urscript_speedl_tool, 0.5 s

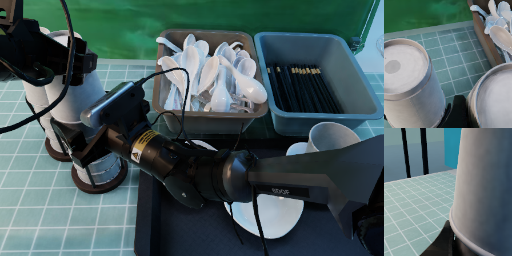R -166 364 362, -82 4 57, 57 1 82, 81. L -166 258 364, 20 58 79, 97 0 -24, 66. Camera 526, 2 74 67, 100 -2 0

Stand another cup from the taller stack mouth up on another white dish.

speedl(in_tool([0.002, 0.002, 0.000, 0.00, 0.00, 0.00]), a=5) # right
rq_move(47) # right
speedl(in_tool([0.095, 0.001, -0.066, 0.00, 0.01, -0.01]), a=5) # left
rq_move(93) # left
